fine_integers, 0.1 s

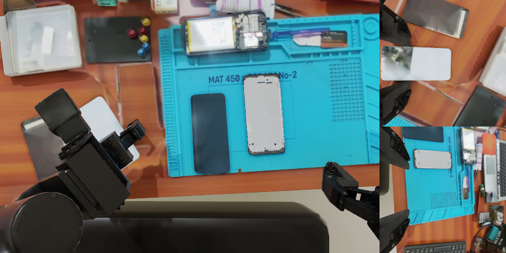R 255 -250 144, 42 0 -91, 0 -100 0, 82. L 282 177 -1, 17 13 -98, 57 -82 -1, 73. Camera 298 21 703, 2 0 -100, 0 -100 0
25521,-25006,14419,30692,-33,6680,8240,28235,17677,-90,-29184,-9065,-3096,7260

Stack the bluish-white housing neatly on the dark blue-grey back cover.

25513,-24999,14416,30684,-17,6667,8240,28235,17665,183,-29187,-9050,-3113,6768
